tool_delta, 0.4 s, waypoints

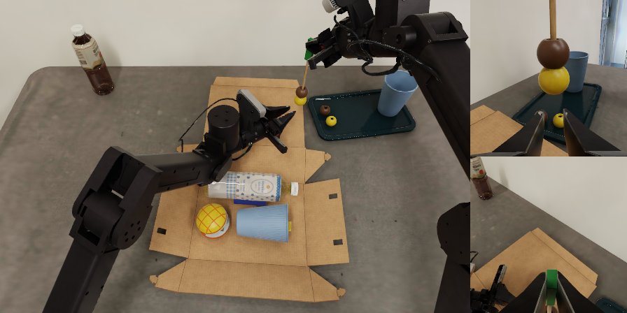R 141 413 548, -55 54 64, 76 0 65, 8. L 115 588 533, 84 4 55, 55 0 -84, 16. Camera 718, -1 82 57, 100 1 0

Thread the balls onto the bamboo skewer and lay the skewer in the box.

R500499500500500500492 L502502537500500500499
